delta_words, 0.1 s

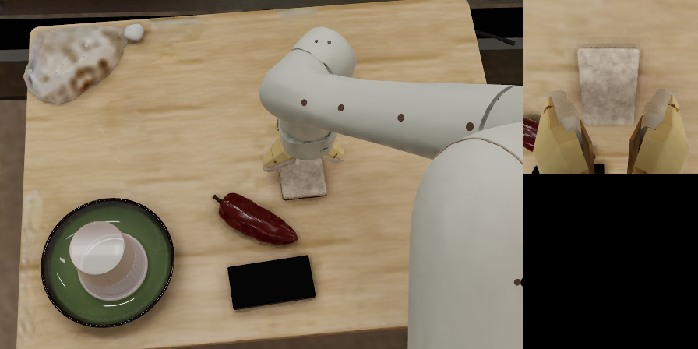R 66 1045 440, 1 100 0, 99 -1 12, 101. Camera 1083, 0 93 37, 100 0 0

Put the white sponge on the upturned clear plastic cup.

R left 1 down 21 away 1 tipaway 0 close 8
